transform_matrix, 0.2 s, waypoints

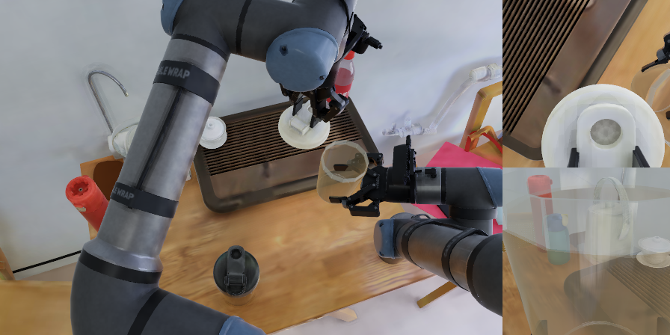R 412 -315 202, 49 80 -34, 85 -52 0, 78. L 484 -258 380, -1 1 -100, -87 -50 0, 38. Camera 70 -12 1007, 47 -16 -87, -32 -95 0
right matrix: 0.180 0.855 0.487 0.412 0.291 -0.519 0.804 -0.315 0.940 -0.003 -0.342 0.202; gripper: 0.078
left matrix: 0.500 -0.866 -0.008 0.484 -0.866 -0.500 0.007 -0.258 -0.010 0.004 -1.000 0.380; gripper: 0.038

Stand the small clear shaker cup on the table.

right matrix: 0.181 0.855 0.486 0.412 0.292 -0.519 0.803 -0.315 0.939 -0.003 -0.344 0.202; gripper: 0.038
left matrix: 0.401 -0.916 -0.007 0.540 -0.916 -0.401 -0.001 -0.227 -0.002 0.007 -1.000 0.278; gripper: 0.000
